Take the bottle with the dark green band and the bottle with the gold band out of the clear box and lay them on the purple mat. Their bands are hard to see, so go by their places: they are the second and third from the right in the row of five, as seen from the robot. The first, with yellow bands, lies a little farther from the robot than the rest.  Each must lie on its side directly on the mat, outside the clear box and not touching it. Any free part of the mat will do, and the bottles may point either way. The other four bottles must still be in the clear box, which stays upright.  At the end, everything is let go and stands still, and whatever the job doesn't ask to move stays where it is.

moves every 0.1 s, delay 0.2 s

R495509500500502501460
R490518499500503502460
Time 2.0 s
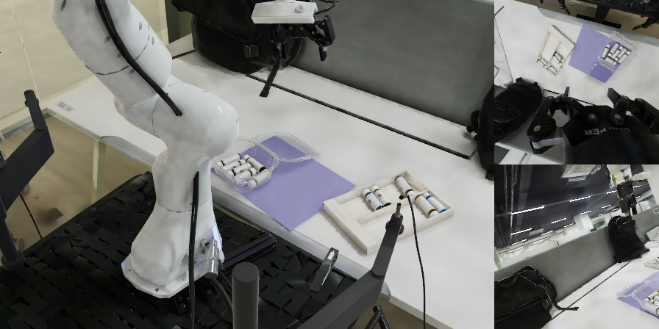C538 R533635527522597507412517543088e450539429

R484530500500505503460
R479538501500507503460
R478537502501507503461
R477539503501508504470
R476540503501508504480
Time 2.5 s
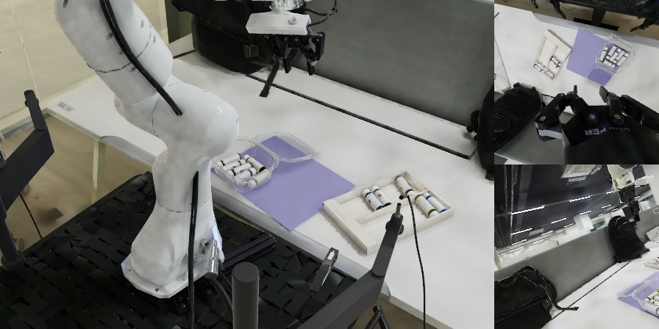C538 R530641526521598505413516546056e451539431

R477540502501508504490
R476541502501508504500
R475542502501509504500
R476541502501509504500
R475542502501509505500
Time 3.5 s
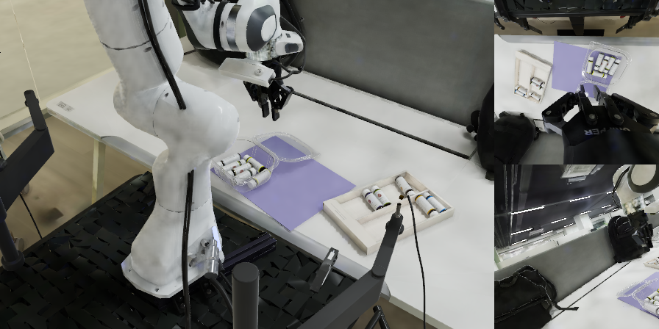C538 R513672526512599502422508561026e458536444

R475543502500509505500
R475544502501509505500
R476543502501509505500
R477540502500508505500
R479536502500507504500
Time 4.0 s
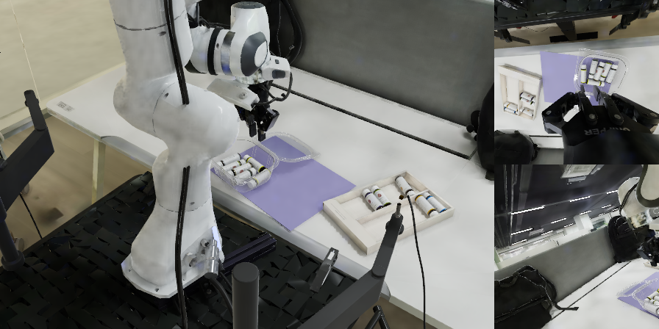C538 R505687526507600500427505569026e466537456

R483530502500506503500
R486525503500505502500
R489519504500504502500
R491515505500504501500
R494512505500503501500
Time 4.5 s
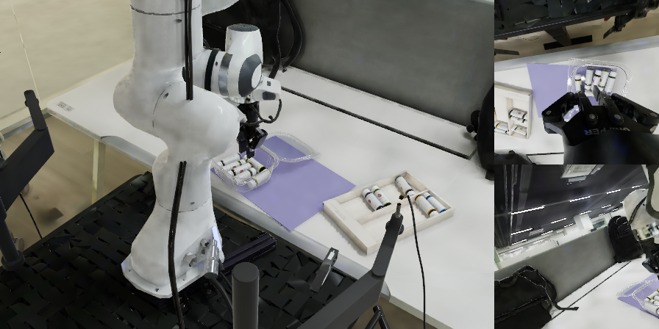C538 R497701525502600500433502575026e475540469

R495510505
R496510505501502500500
R497510505501502500500
R497510504500503501500
R498507504
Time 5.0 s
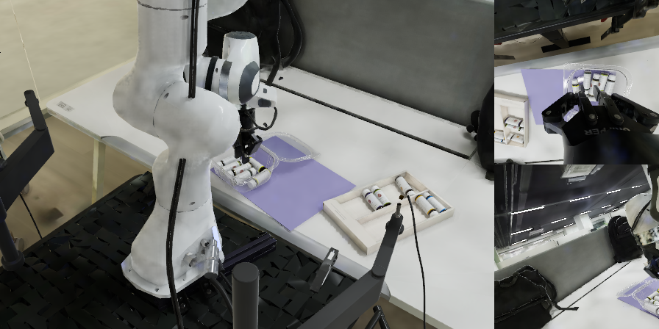C538 R495705525500600500435501576026e478542474

R500504504
R501502505
R501500504
R501500504
R501500504
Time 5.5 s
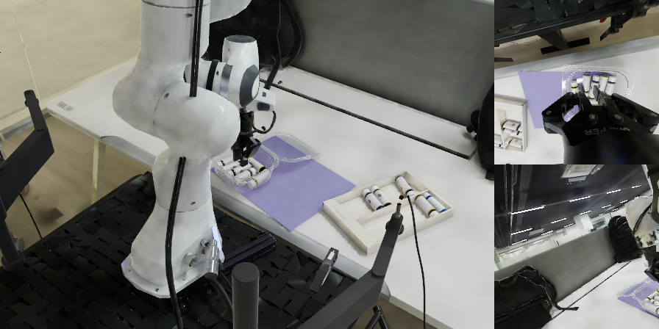C538 R494707525499600499436500577026e480543477

R501500503
R500500502
hold
hold
hold
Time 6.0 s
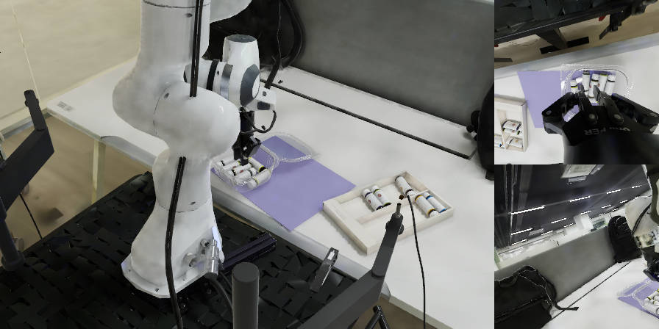C538 R494707526499600499437500578026e480543477

R500511499
R500521499
R500529498
R499532498
R500528499500499500500
R501523500
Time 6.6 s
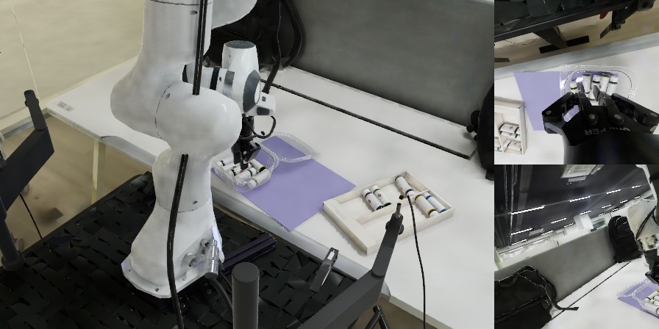C538 R494712525500600500437500578026e482546482

R501519501
R501512501
R502510501
R502509500
R502508500
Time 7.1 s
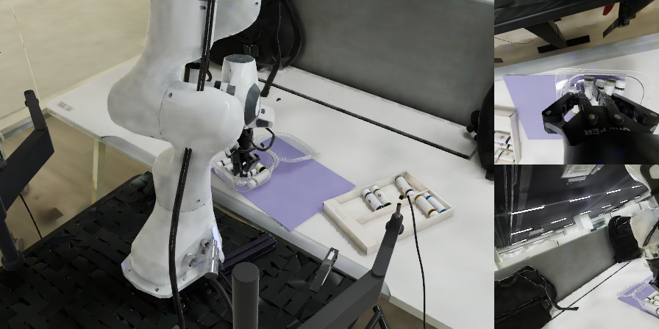C538 R494719525500600500437500577026e484552492

R502509499
R502510499
R502509499
R501507499
R501504500
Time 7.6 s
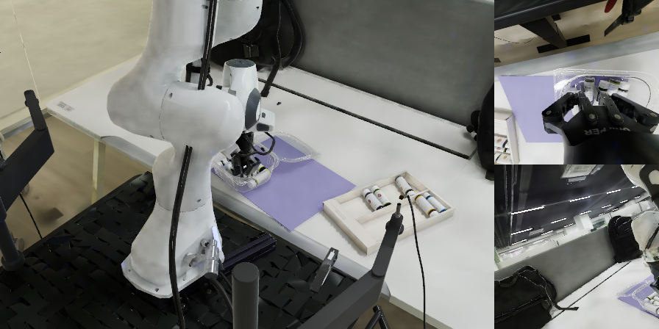C538 R494722525500600500437500578026e484554495

R501502500
hold
hold
hold
R500500500500500500474
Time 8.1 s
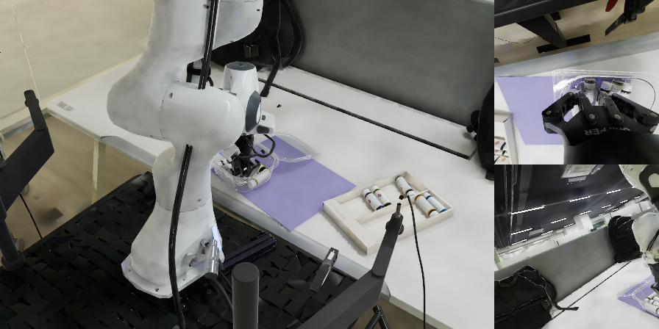C538 R494724525500600500437500577026e485556496

R500500500499500500474
R500500500499500500477
R500500500499500500478
R500500499499500500478
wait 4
R499496495498500501490
R497492491496500501490
R497483491496500501490
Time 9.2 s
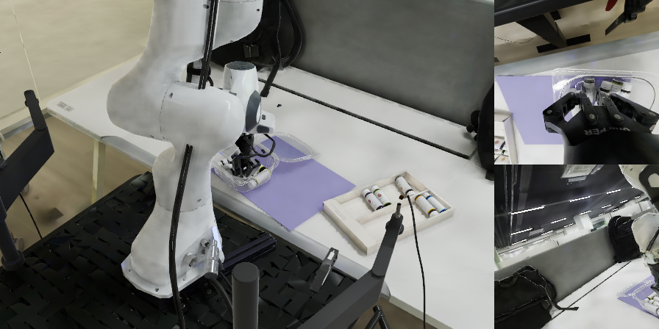C538 R494724525500600500437500577022e484555496

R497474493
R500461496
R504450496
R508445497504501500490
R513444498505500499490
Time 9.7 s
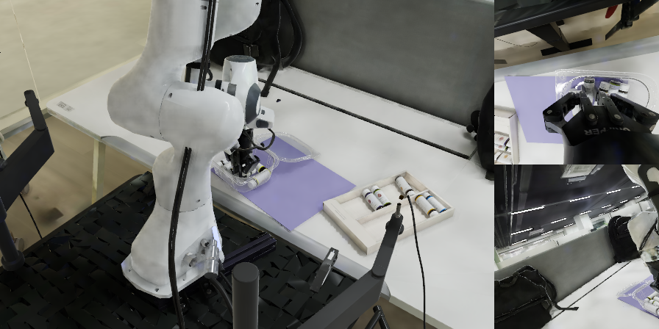C538 R493719524499600495436503577022e483552491

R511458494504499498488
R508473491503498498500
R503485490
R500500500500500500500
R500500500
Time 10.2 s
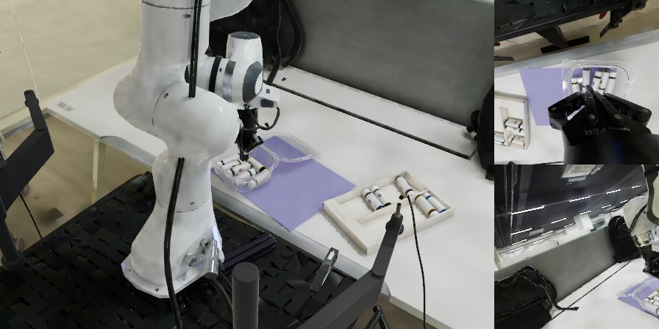C538 R496706526500600499438501578000e480543476

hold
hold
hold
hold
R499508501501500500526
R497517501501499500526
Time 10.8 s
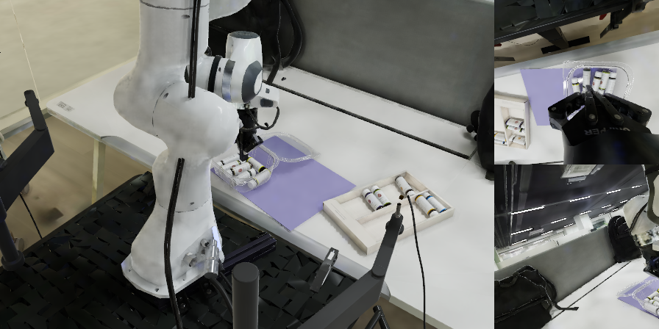C538 R496705526500600499438501578000e480543475

R496527501501499500523
R494533502502499500514
R495528503502499500505
R496527504
R499523505
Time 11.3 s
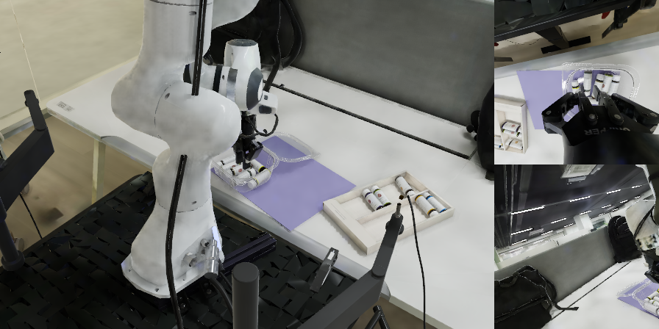C538 R496710525500600498437502578026e482545480

R500517505
R500515504
R500513504
R501509504
R501509503
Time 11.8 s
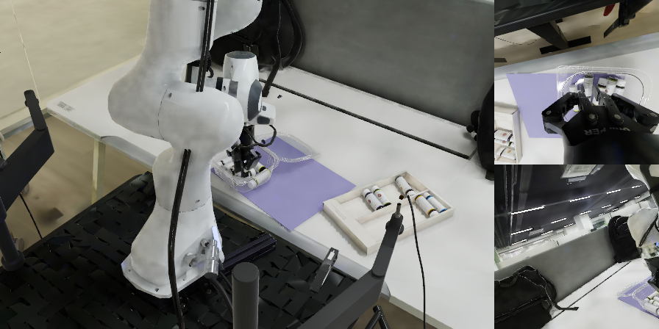C538 R494718525500600498437502577026e484551490

R501509503
R501508503
R500509502
R500509502
R501508502
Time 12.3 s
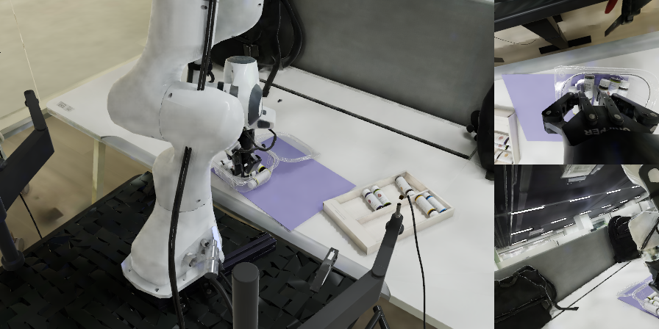C538 R495721525500600498437502577026e484553493

R501506502
R501503502
R501502503
R500501503
R500500502
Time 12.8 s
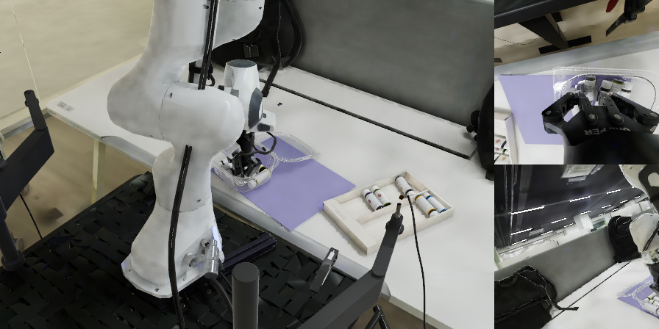C538 R495723525500600498437502577026e485555496

hold
hold
hold
hold
R499499498
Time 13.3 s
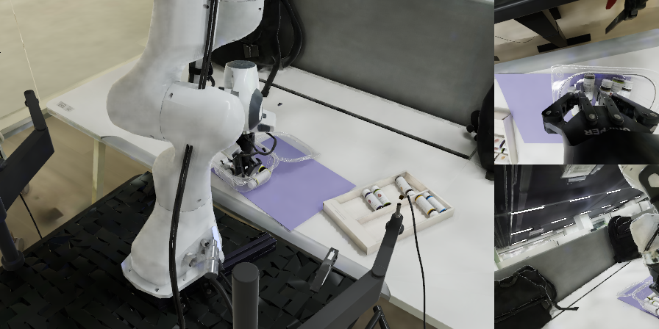C538 R495724526500600500437500577026e485556496

hold
hold
hold
hold
R501499500500500500474
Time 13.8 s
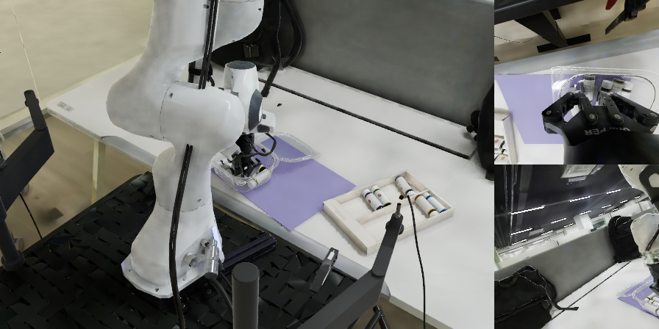C538 R495724526500600500437500577026e485556497

R501499500500500500474
R500499500500500500477
R500499500500500500478
R500499500500500500478
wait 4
R499495497499500501490
R498491493497500501490
R498482493497501501490
R499474494
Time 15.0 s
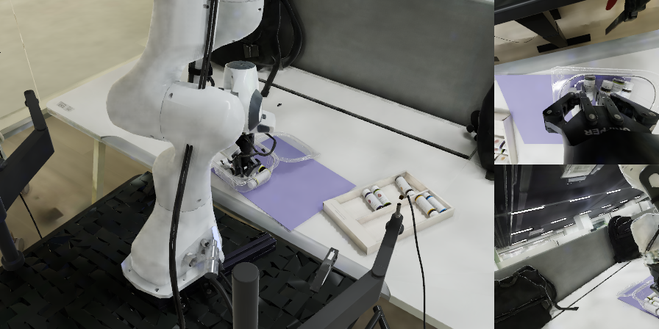C538 R495724526500600500437500577022e485556497

R501462496
R504453495
R508450497501500500490
R513450499502499499490
R511464497
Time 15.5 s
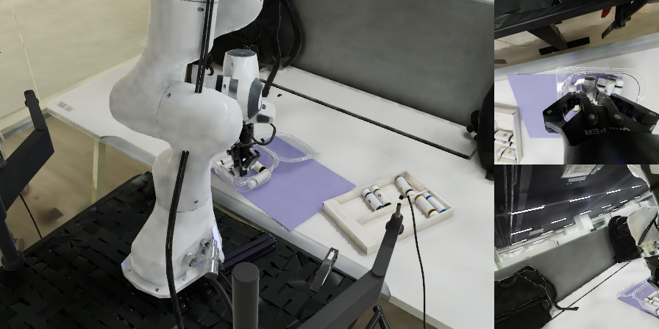C538 R494715526499600499438500578022e484549486

R507478495
R502490494
R500496495
R500499497
hold
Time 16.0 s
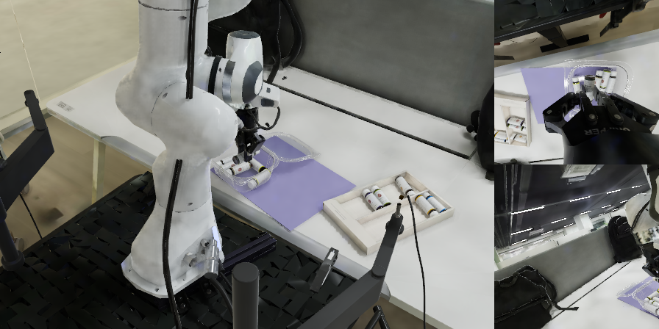C538 R497704525500600501438500578022e479542473

hold
hold
R501500502
R500499502
R500500502
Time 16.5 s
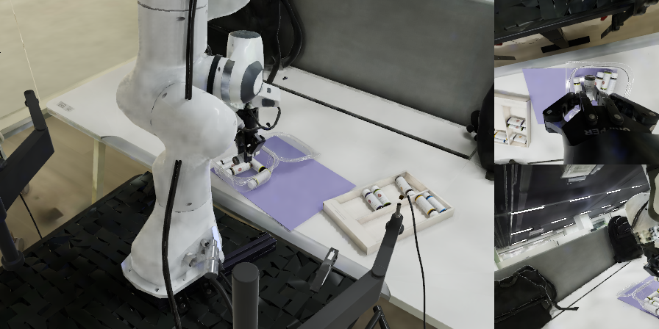C538 R497704525500600500437500577022e479541473

R500500502
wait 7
R508500494
R517500487
R529500479
R537500471
R536500469
R536501467
R536501467
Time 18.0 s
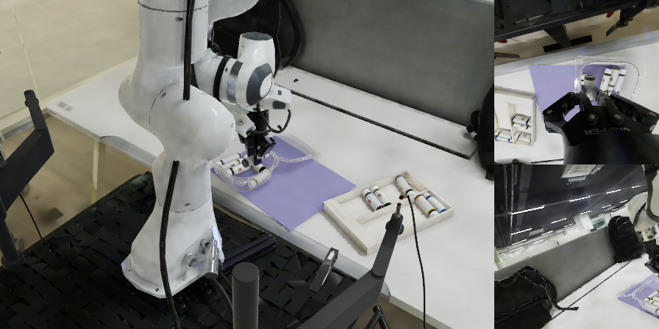C538 R505704521499600500437500578022e481541471

R535501469
R533509471
R531518473
R521530481
R512538488
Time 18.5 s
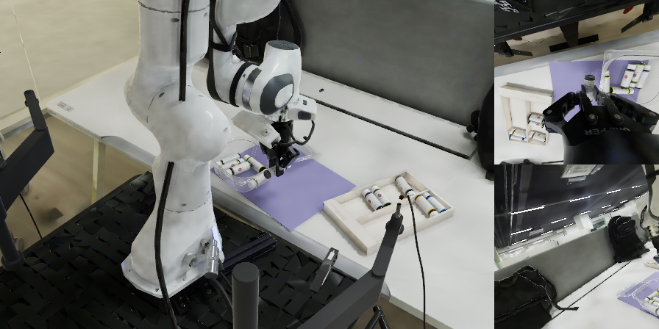C538 R518705510499600499438501578022e486542469

R504539496
R500536502
R500531504
R501526504
R502522503
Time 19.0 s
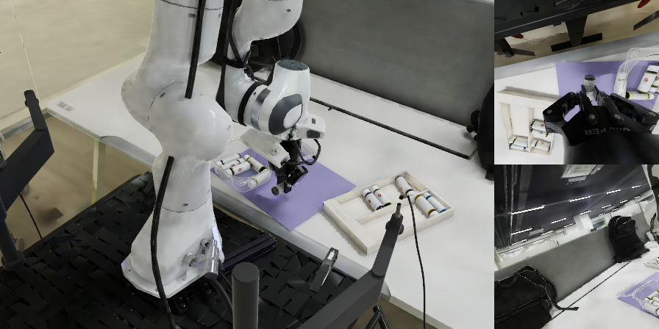C538 R522714505499600499437500578022e495547475

R502519502
R502515502
R502514502
R501514502
R501515501
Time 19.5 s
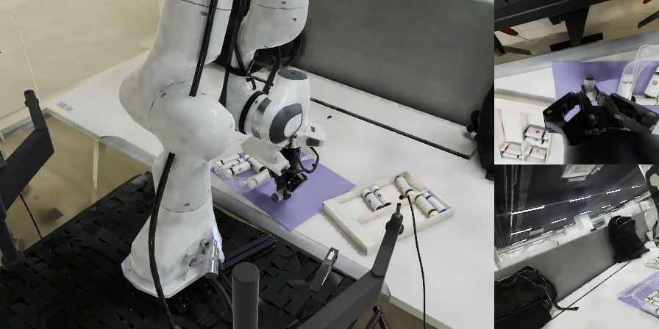C538 R522720505499600499437500578022e500552481

R501513501
R501511501
R501508501
R501506500
R500505500
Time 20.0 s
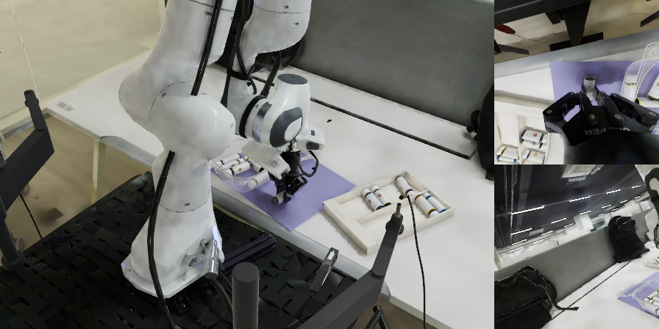C538 R522722505499600499437500577022e502554483

R500505500
R499505500
R498504499
R499502500
hold
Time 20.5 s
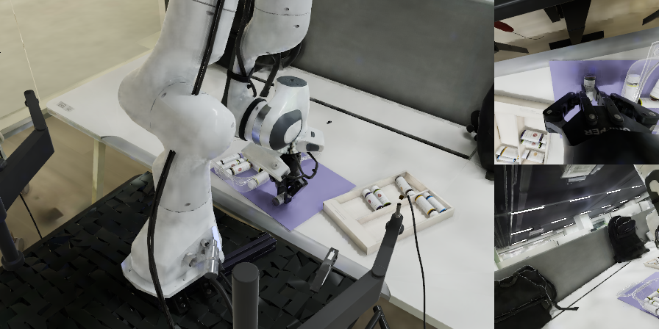C538 R523723506500600500436500577022e502555484

hold
hold
hold
hold
hold
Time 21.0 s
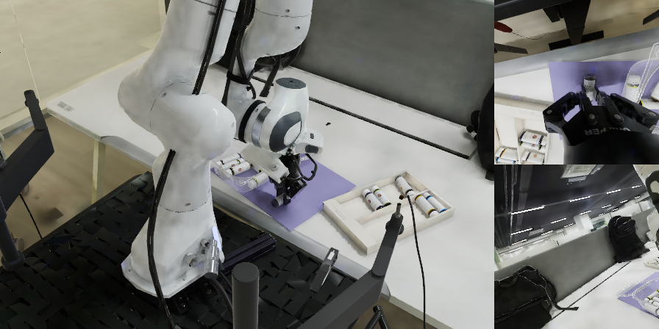C538 R522724505500600500437500578022e503556485

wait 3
R500499499500500500514
R500499499500500500512
R500499499500500500512
R500499499500500500505
hold
hold
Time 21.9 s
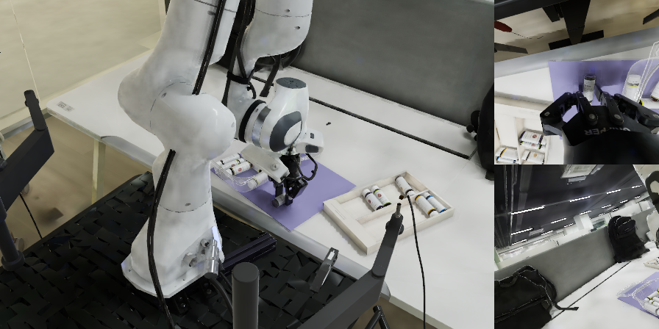C538 R523724506500600500437500578034e503556485

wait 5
R496488496499500501500
R493478493497500502500
R493460494497500502492
R493445497498500502492
R485443509500501501494
R478447516500502500500
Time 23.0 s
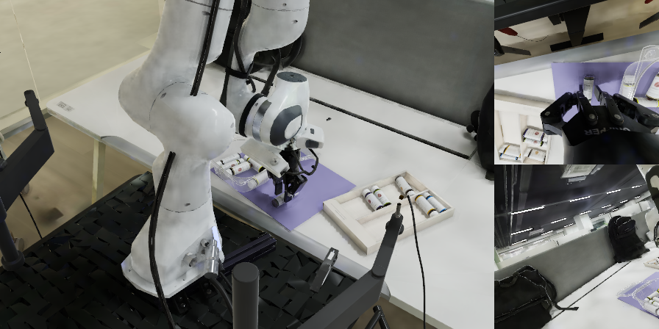C538 R522721505499600498437501577032e500553482

R471465524500502499500
R468482530501502498500
R470494531501503498500
R467502533501503500500
R466505535500503500500
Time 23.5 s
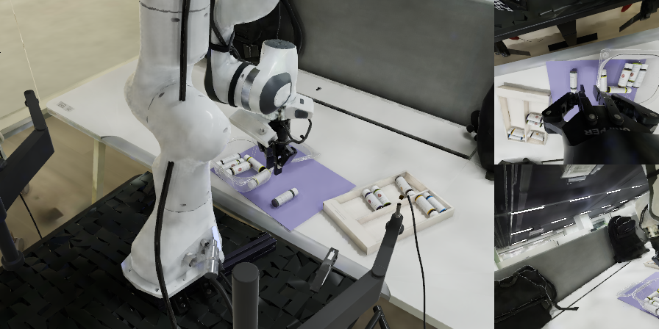C538 R516705513500600500438500578026e485541469

R470506535501503501500
R471507535500503501500
R475508532500503501500
R477509529
R481510525
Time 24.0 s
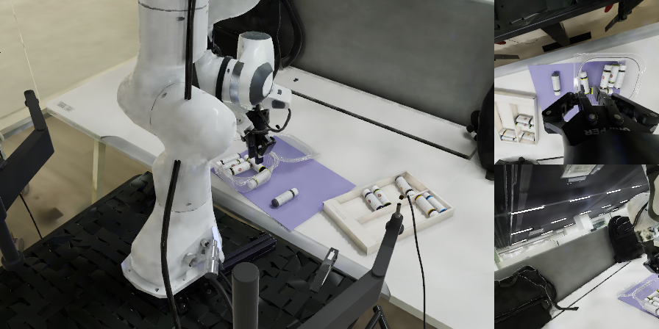C538 R503704524501600501441500581026e481542472

R485509520
R488509517
R490509514498502502500
R491508513
R490508513
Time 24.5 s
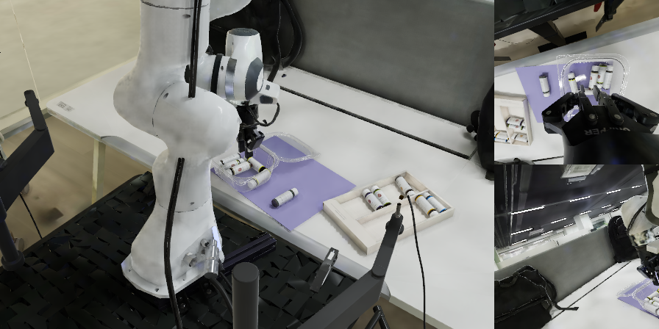C538 R497704531501600502442499581026e480543476

R489508513
R488508513
R490508511
R492507509
R494507507
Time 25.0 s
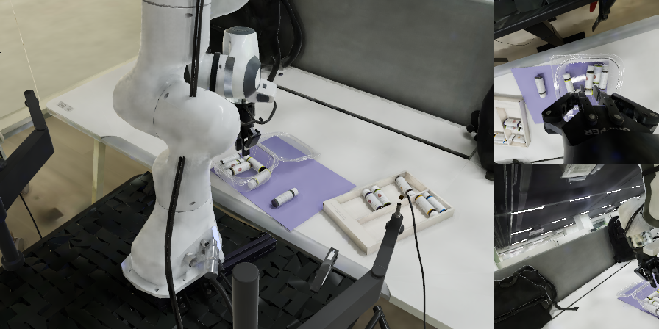C538 R495705533501600502443499582026e480543477

R495507506
R495507505
R495507505
R496506505
R497505504
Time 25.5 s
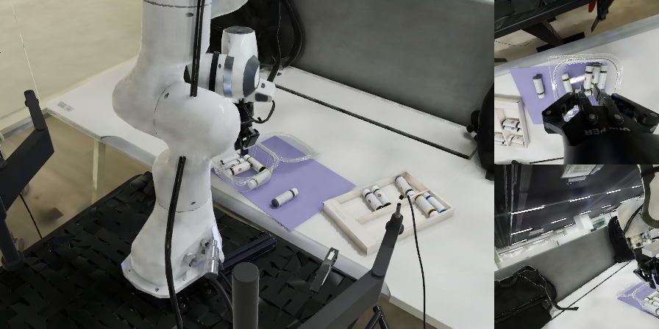C538 R494705534501600501443500582026e480544478

R499503502
hold
hold
R501498499
R501498499
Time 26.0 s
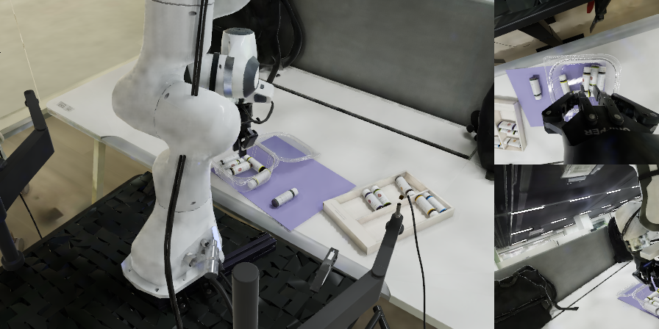C538 R493707536500600500443500582026e481545481

R500498499
R500498499
R500498499
R500498499
R500498499
R500498499
R500507499
R500516499500501499500
R500525499
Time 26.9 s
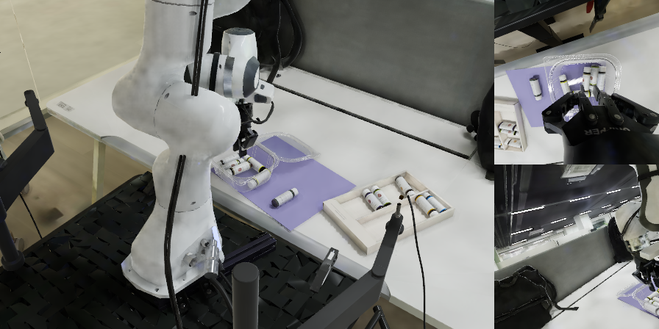C538 R493707536500600500444500583026e481545481

R498532501501502500500
R498529503
R499529505
R500526506
R500521506
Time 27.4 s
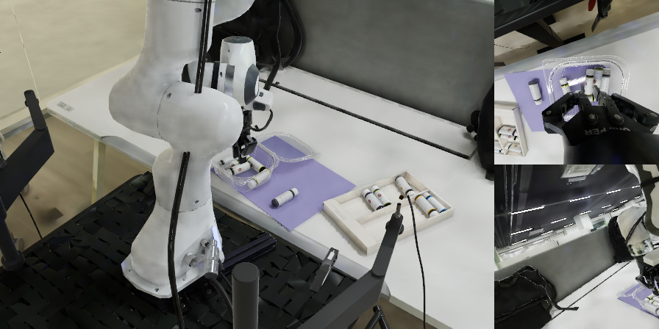C538 R493713534501600499445501584026e482548486

R500519505
R500518505
R500515505
R500515504
R500516503
